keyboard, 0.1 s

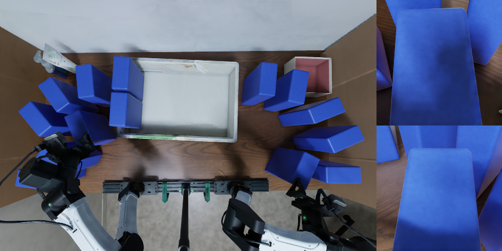R 470 602 -203, 37 53 76, 89 2 -45, 93. L -442 602 -22, -31 65 69, 92 1 40, 93. Camera 867, 0 100 6, 100 0 0

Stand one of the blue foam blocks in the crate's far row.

L> a3 f10 w4 q1
